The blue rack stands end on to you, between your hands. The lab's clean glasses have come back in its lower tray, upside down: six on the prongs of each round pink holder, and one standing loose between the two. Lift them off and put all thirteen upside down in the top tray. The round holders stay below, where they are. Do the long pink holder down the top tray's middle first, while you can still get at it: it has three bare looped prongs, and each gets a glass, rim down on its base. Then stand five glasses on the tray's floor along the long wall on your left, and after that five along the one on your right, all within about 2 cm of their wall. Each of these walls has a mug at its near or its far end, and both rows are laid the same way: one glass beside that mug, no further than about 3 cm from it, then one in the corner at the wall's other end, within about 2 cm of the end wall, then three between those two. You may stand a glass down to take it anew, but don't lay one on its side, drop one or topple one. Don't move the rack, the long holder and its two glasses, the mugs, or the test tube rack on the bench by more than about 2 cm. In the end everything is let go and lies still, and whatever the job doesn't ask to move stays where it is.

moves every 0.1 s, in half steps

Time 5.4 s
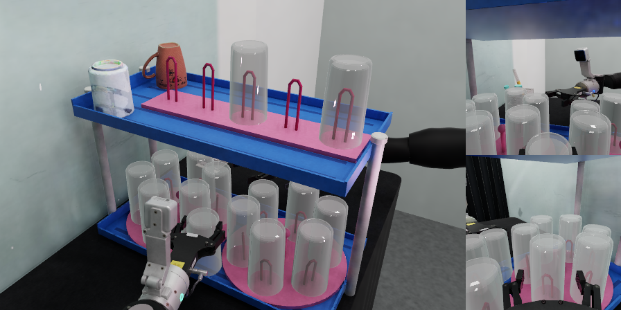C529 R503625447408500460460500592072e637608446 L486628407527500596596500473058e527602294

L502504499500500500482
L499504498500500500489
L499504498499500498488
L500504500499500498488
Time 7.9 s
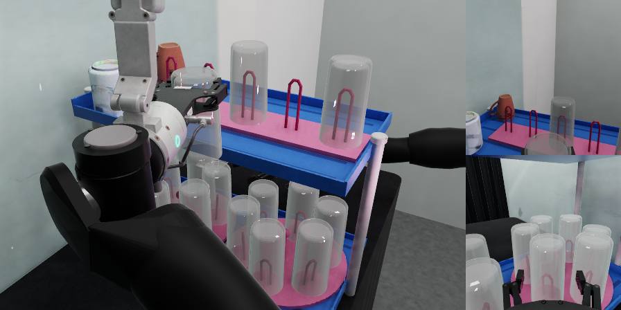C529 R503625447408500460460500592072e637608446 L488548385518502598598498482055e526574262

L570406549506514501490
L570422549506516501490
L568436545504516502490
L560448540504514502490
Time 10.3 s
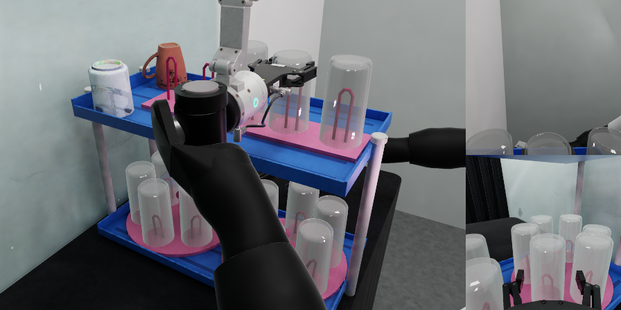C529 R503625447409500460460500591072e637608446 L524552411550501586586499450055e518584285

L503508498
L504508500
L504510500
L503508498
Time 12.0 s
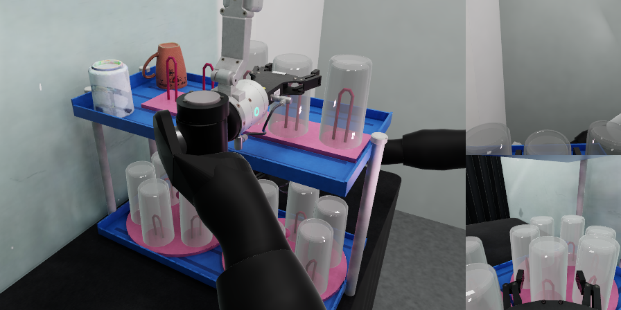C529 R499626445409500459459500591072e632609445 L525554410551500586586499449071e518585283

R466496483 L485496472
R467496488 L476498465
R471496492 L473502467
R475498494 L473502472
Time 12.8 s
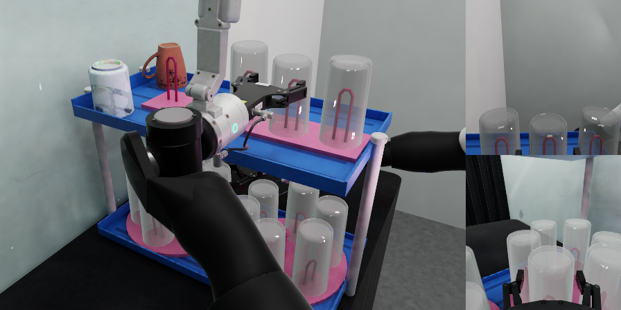C529 R491626441409500458458500591072e625609444 L518556401551500586586499449071e520583277

R487498498 L488502488
R487498498 L488502488
R488498500 L488502488500498500500
R490496499 L491500489
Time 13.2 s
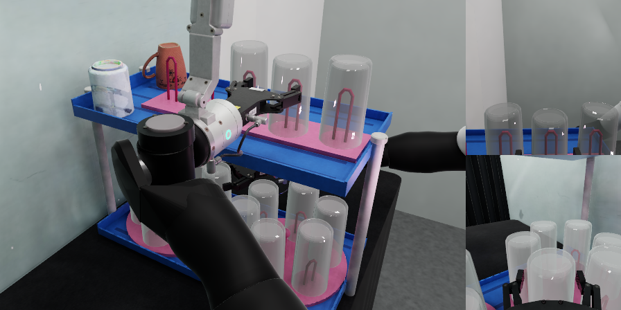C529 R489626440409500458458500591072e624609443 L516557399550500587587499450071e521583276

R494498501 L496498493
R496498500 L499496498
R497498502 L500496500
R497498502 L502496499
R497498502 L502496499
R497498502 L502496499
R497498502 L500496500
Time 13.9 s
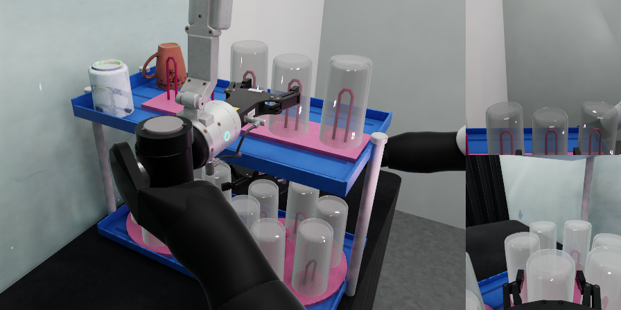C529 R489626440409500458458500591072e623609443 L515557399550500587587499450071e521583275

hold
hold
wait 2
R500500500500500500471 L494502494
R500500500500500500471 L489508490500498500500
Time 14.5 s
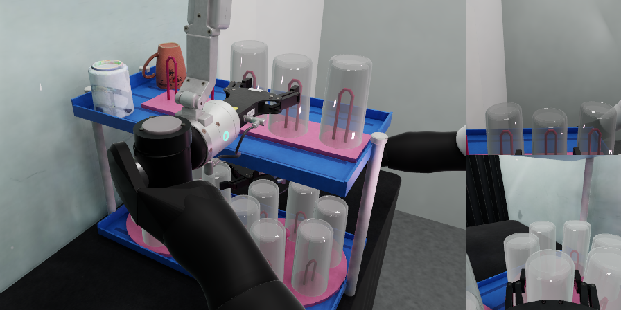C529 R489625440409500459459500591059e623609443 L515557398550500586586500450071e521583275

R500500500500500500481 L483512487
R500500500500500500489 L482516485
R503480501498500501489 L476518484500496500500
R507462500497500502489 L475522482
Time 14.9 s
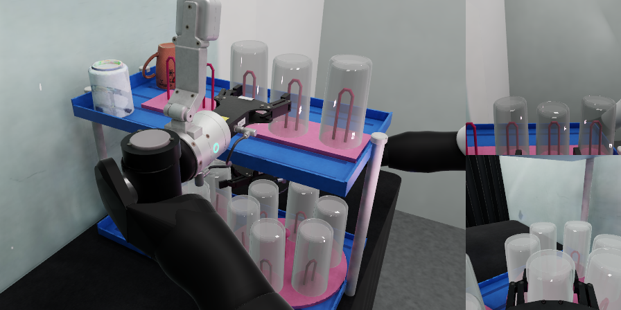C529 R489624440409500458458501591055e624609444 L511559395549499587587500451071e522582273

R512440509494500506490 L474524481498496501500
R515430517492500510490 L472524482497494499500
R520430525494498509490 L472524482
R527436528496496505490 L474524481500496500500
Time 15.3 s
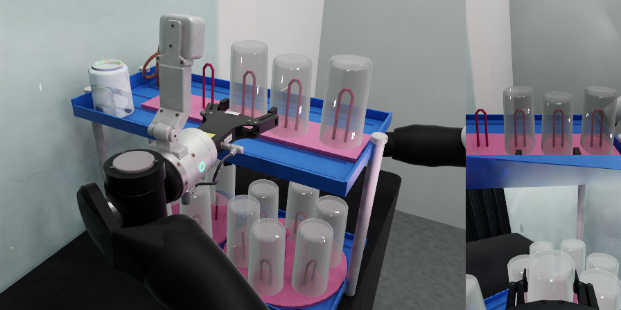C529 R492611444409494458458503591055e628608446 L506563392547500589589500453071e523582270

R531444539 L472524482
R535450545 L474524481499496498500
R534458552502500499490 L472524482499494498500e505490485
R534460554 L473526484
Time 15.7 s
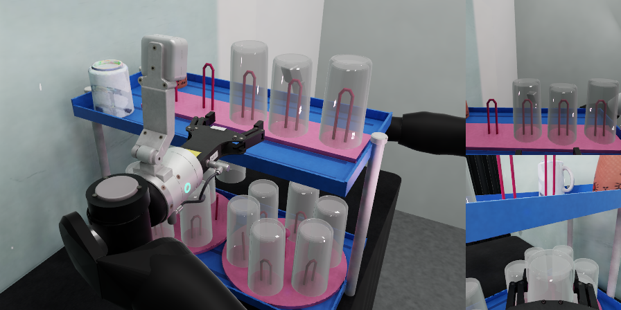C529 R498603453409494458458504591055e632604451 L501567388544499590590500456071e524581268

R530458557504500500490 L474528485497494499500
R528458558 L474526485498494501500
R526452557504498500490 L474530485497494499500
R523452556 L474530488499494498500
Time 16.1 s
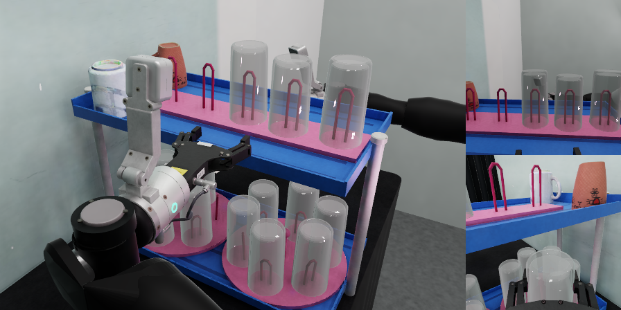C529 R504596465409497458458502591055e635599456 L496571385541499591591500459071e525581267

R517440551504500500490 L476532491499494498500
R513436544 L477534493497494499500
R508424532503500501490 L480536498498494501500
R504422526 L481536500500492500500
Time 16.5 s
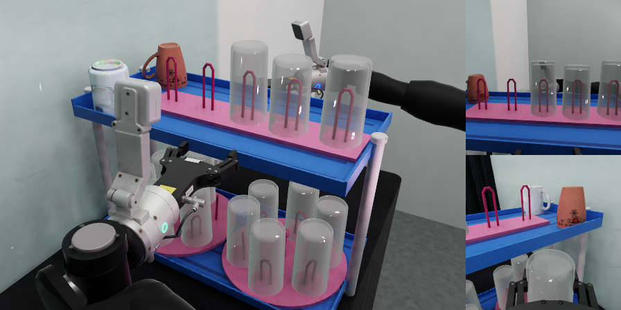C529 R505584473409499459459502591055e634594460 L491577384536500593593501464071e526582267

R499418517503498501490 L483538503499492498500e502498496
R498418513 L486540504499492498500e501498497
R495418508 L485538507497492499500
R493420504503500501490 L486538508497492499500
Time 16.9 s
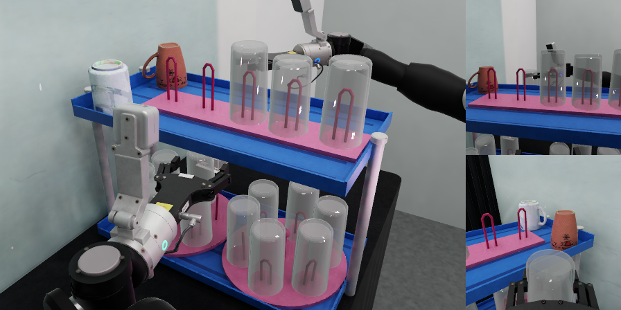C529 R504570476409501459459501591055e631588463 L488584385531500595595500469071e526583266

R490418499 L488538512499492498500
R486418497 L491538512499492498500
R483420492 L492538514499492498500
R482422485 L493538516499492498500
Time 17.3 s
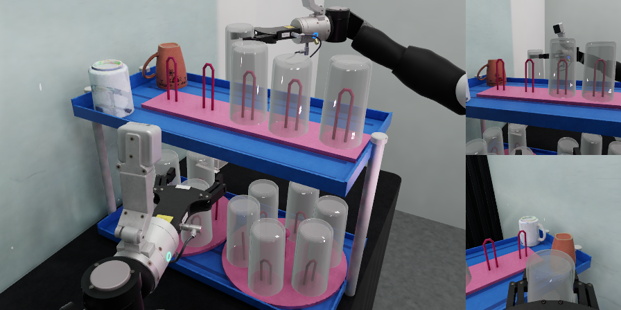C529 R501555475409501459459501591055e626583465 L485590388525499597597500475071e527585267

R477426479 L496538517497492499500
R472430473 L496538517498492501500
R469434465 L499536517500494500500
R467438462 L497538518499494498500
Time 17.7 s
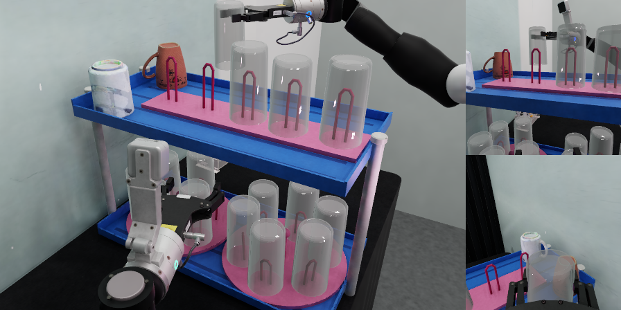C529 R495543470409501459459501591055e619579466 L484597392519500598598500481071e527588269

R464444457 L497538518499492498500
R463446455 L497536518499492498500
R462450453 L500538519499492498500
R461454451 L498536520499492498500
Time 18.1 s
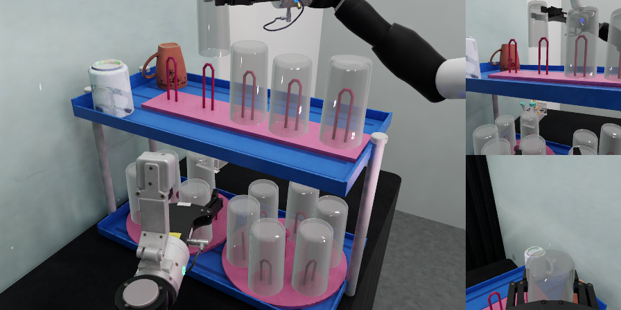C529 R487534461409501459459500591055e611575464 L483603395513500599599500487071e528591271

R460458450 L500538519499492498500
R457462449 L500536519500492500500
R455468450499498503490 L500536519499494498500
R454474448 L500536519499494498500
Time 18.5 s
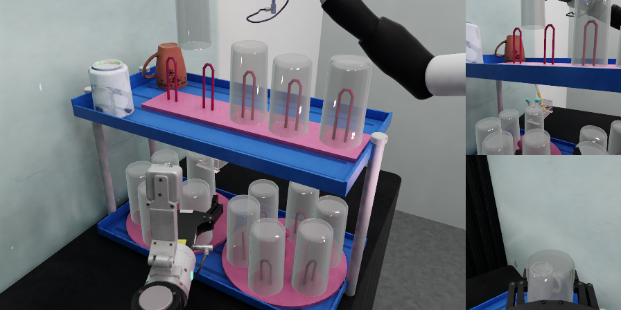C529 R477528451409500459459500591055e602572460 L482609399508499600600500492071e529594273

R453488451 L498536520498492501500
R455496450 L501536521497492499500
R462518462 L501534521499492498500
R472534473 L501536521500492500500
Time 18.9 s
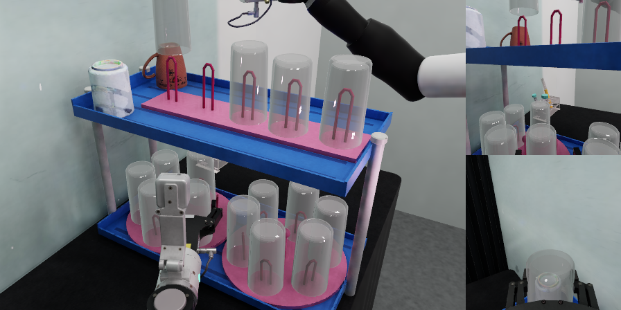C529 R469529443409500458458500591055e596572456 L481615404501500600600500499071e530597276

R481558488 L501538521499492498500
R490568495 L501536521499492498500
R496544498 L502522511
R501536497 L504520510
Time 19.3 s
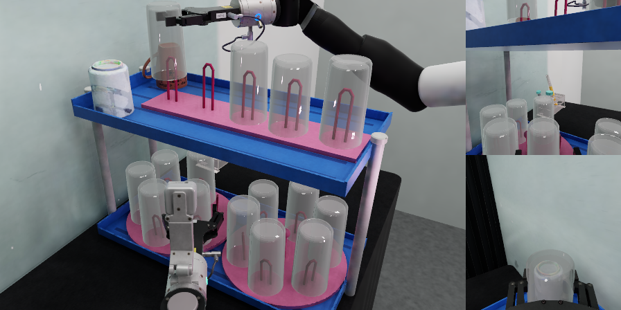C529 R467540442409500458458500591055e596577454 L481620407497500600600500503071e531600279

R502534499 L499522510500496500500
R501542502 L500520512
R503526501 L502516508499498498500
R504520500 L501514506497496499500
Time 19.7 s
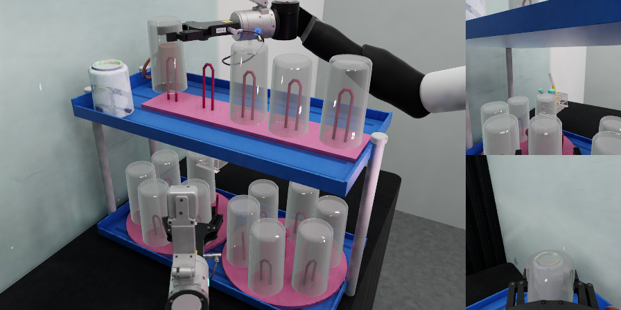C529 R467547442409500459459500591055e598581454 L480623409494500600600500506071e531602280

R504518500 L501512506
R502518499 L505512504
R502514499 L502512503
R503514498 L502510503500498500500
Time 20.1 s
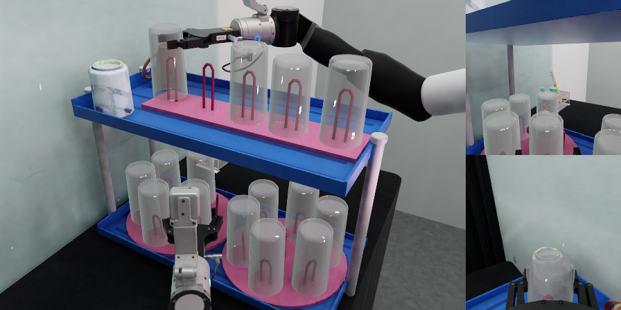C529 R467551442409500459459500591055e599582454 L480624410493500600600500507071e531602281

R503514498 L503508505
R503512498 L505510504
R502508496 L502510503
R503504498 L500508500
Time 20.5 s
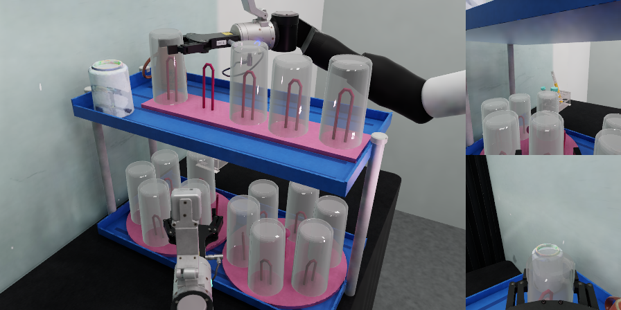C529 R467552442409500459459500591055e599583453 L480625410492500600600500508071e532603282

R503504498 L502504499
R503504498
R503504498
R503504498
R502504499
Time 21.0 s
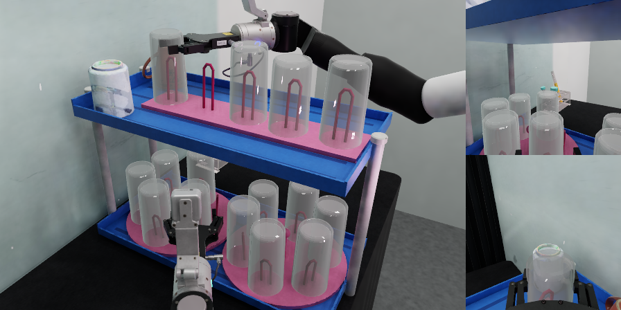C529 R467552442409499459459500591055e600584453 L480625410493500600600500507071e532603282

hold
hold
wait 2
R500502500500500500517 L501502509
R500502500500500500517 L499502517
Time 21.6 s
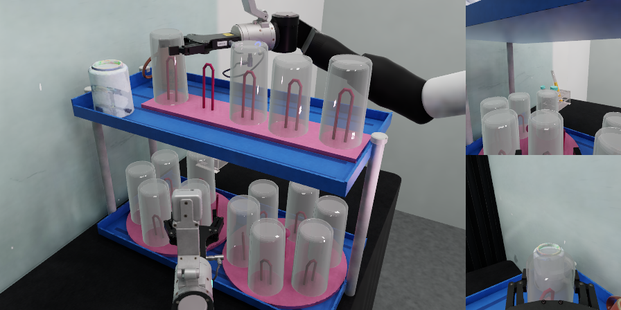C529 R467553442409500458458500591063e600584453 L481626411493500600600500507071e531603283

R500498500500502500513 L497498525
R500492500 L496496528
R512492509 L498496534
R526494515 L495498538
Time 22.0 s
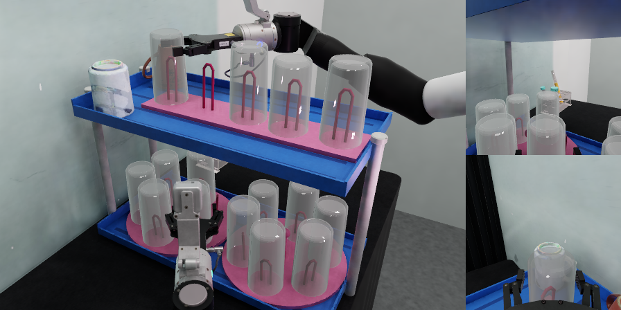C529 R469553442409500458458500591070e601584454 L480626417493500600600500507071e531604287

R534500521 L496496535
R534502521 L497496530
R532502518 L498496523
R521500508 L498496515
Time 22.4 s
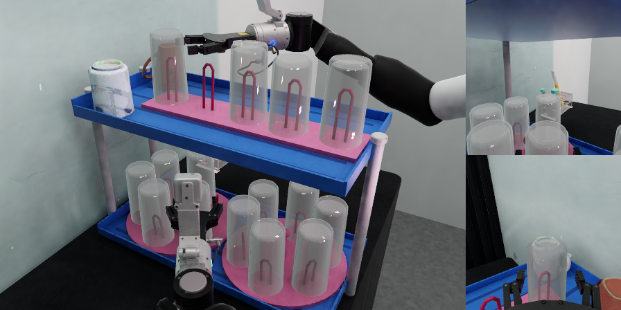C529 R475554447409500459459500591070e606586456 L480626422493500600600500507071e530605292

R516502507 L497498514
R514502508 L497498511
R512502509 L499498510
R511502507500498500500 L499498510
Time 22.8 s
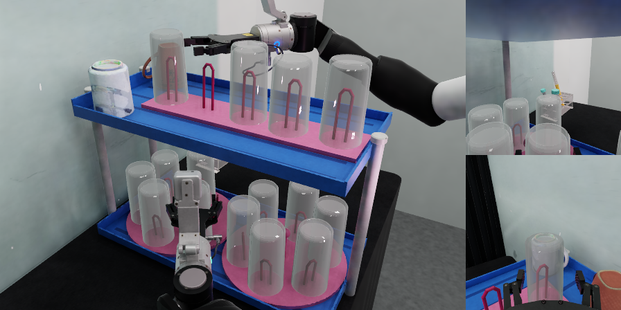C529 R477555448409500459459500591070e609587457 L480626424493500600600500507071e530605294

R513502506 L497498511
R512500509 L497496511
R510500505 L499496510
R506498501 L499498506
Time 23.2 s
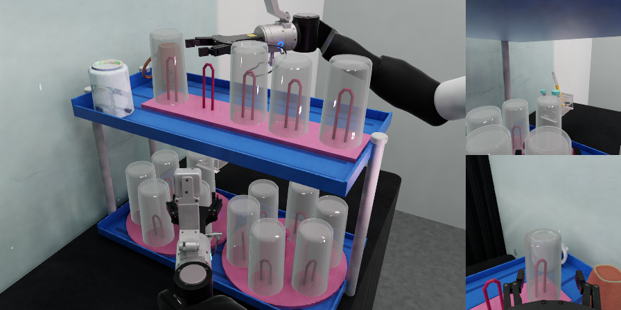C529 R479555450409500459459500591070e610587458 L480626425493500600600500507071e529605295

R503496498
R502496496
R501496497 L501496502
L501496502
R501496497
R501496497
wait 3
R505502504 L500500500500500500472
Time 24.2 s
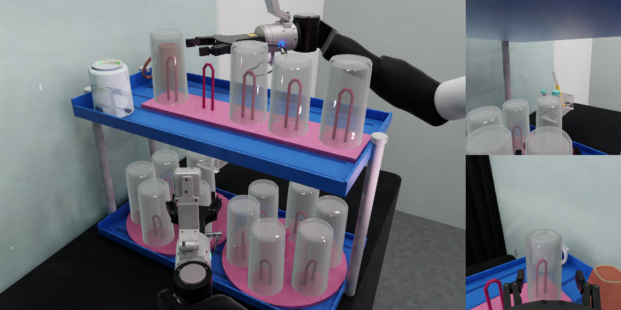C529 R479555450409500458458500591070e611587458 L479626426493500600600500507066e529605296

R509506511 L500500500500500500472
R512512519 L500500500500500500482
R513516520 L500500500500500500491
R516518526500498500500 L502480499502500499491
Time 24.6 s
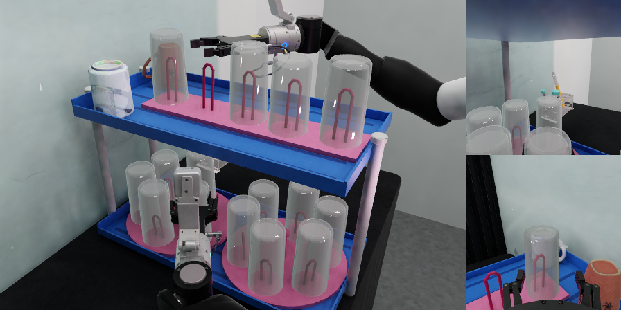C529 R482556452409499458458500591070e613588459 L480626426493500600600499507053e529605295

R518518526 L502462496502500499491
R519520531 L498440489507500500490
R518520529 L495428484509500499490
R518522529 L488430472506502499490
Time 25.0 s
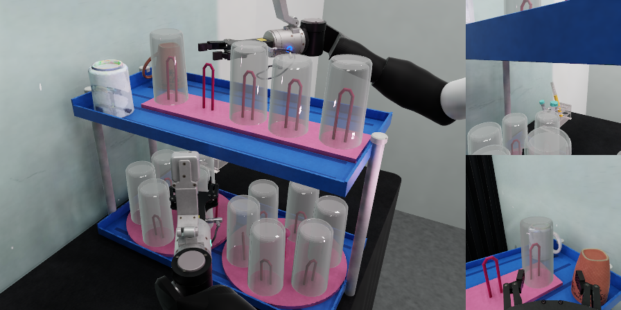C529 R486559457410499457457500590070e616588460 L480615424494497600600498506053e528603291

R520522528 L482434464506504499490
R520522528 L475444452
R519522531 L472450447501504502490
R518522529 L469458442
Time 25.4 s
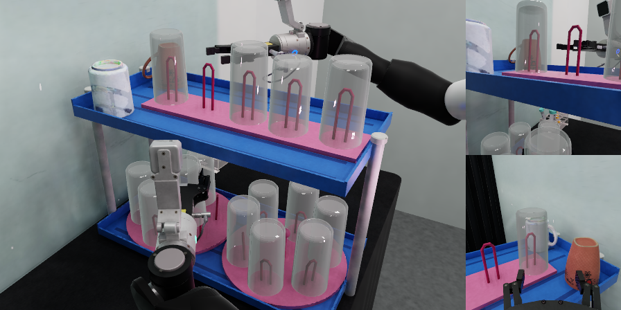C529 R490563462410499457457500590070e619588461 L476605414497496600600497503053e527598284

R518522529499500498500 L465458439499502503490
R518522526 L466460441499504503490
R518524529 L463460440499504503490
R517526527 L463458443499502503490
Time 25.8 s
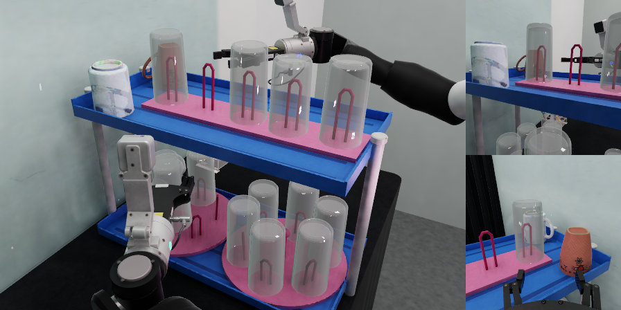C529 R493567467410499456456500590070e622588462 L470598403501497600600498499053e525593278

R517526527 L464454445497502502490
R517528524 L470444451497504502490
R517528524 L471436457
R514532522 L478428469499502503490
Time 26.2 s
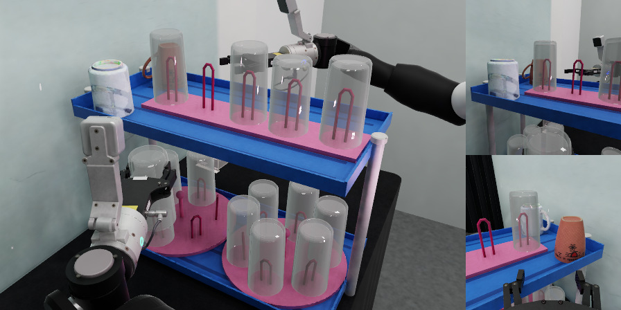C529 R496571471410499456456500590070e624589462 L465588394504500600600498496053e524587274

R513532520 L485426476499504503490
R509536515 L491416485502506503490
R508538514 L493418488
R508540509 L494416494501504502490
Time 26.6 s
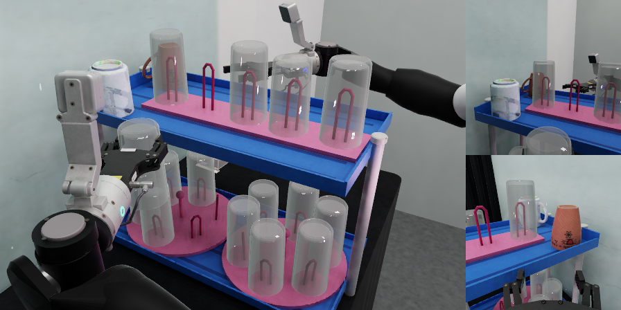C529 R498577474410499457457500590070e625590461 L464574391508500600600498492053e521582274

R505542504 L499418498
R503542501501502497500 L499416503502504503490
R501542497 L504418507
R499540498500504500500 L507418512501504502490
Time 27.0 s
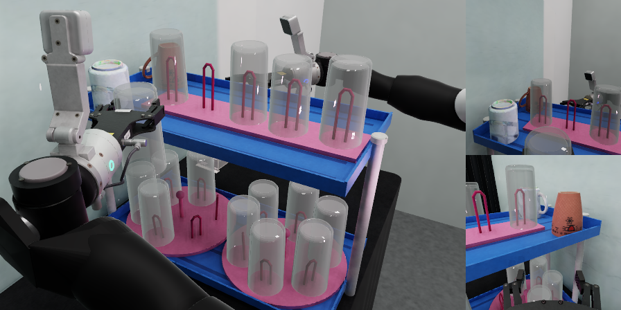C529 R499584474410499457457500590070e626592460 L465559392511501599599499489053e518578276

R496542498 L512420516501506502490
R496542498 L516424526502506503490e483488534
R494540499499504498500 L517430532e484490536
R495542496 L525432536504504500490
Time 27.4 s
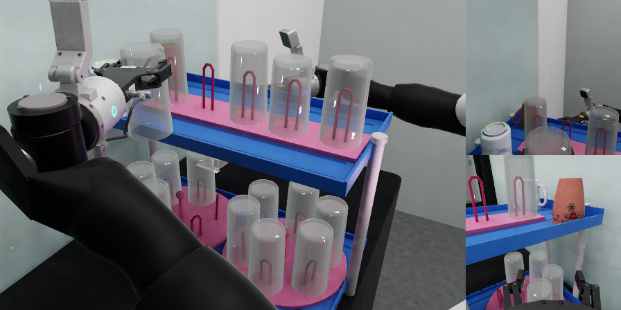C529 R498591473409499458458500591070e626595458 L468546398514501599599499486053e515575282

R494542494501506497500 L527436540503506501490
R495542496501506497500 L531444547503506501490
R495540491 L528448549503504501490
R494540494 L531454551503506501490
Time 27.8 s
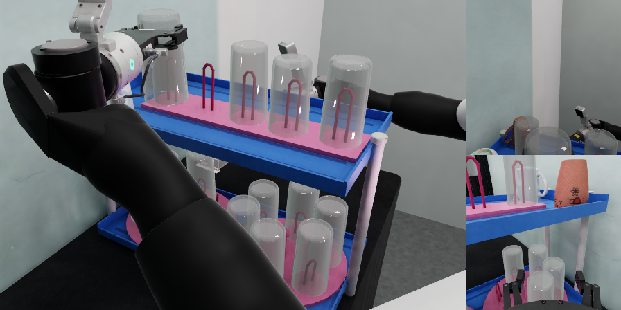C529 R498598471408500460460500592070e627597456 L474536407517501598598499483053e512572290

R494540494499504498500 L533454553501506502490
R494540494 L532460556501506502490
R493542493499504498500 L533462557503506501490
R493540493 L534470559
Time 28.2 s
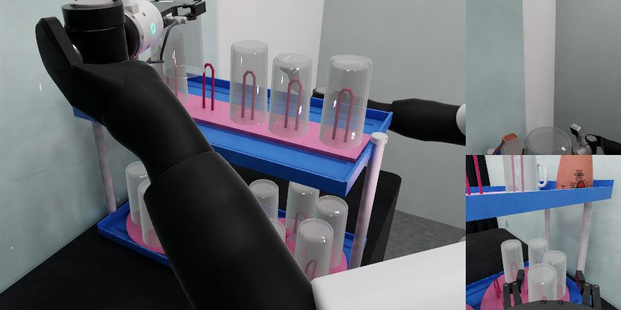C529 R496605469408499461461500592070e626599454 L480529419521500598598499479053e510569300

R495540491500504500500 L533476562503506501490
R494540494500506500500 L531490558503508501490
R493542493 L526502557502506499490
R493540493 L513522544
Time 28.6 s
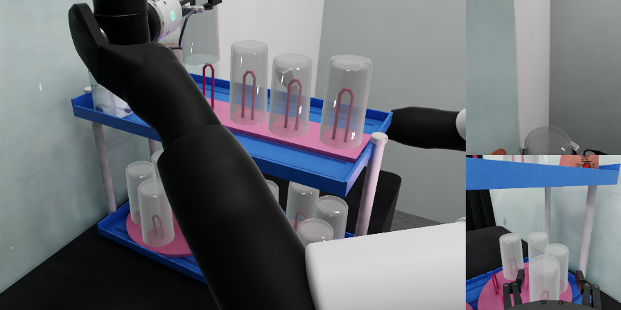C529 R495612467407499463463500593070e625602452 L486528430525499597597499475053e510569308

R493540493501504497500 L506536532500504500490
R493540493 L494556518
R495540491499504498500 L494566509498502501490
R498526497 L494544501
